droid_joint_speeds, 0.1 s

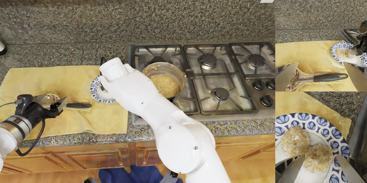R joints 14 -100 -47 -35 145 47 -17, 690 36 56, 52 6 -85, 39 -91 17, 57. L joints 83 -25 -97 -117 -84 50 12, 562 268 171, 84 -31 -44, -29 -95 10, 85. Camera 171 -8 770, 54 -7 -84, -10 -99 2

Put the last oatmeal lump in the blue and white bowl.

[0.27, 0.16, 0.08, -0.36, 0.21, -0.02, -0.22, 0.33, -0.39, 0.59, 0.63, 0.21, -0.03, -0.30, -0.44, 0.09]
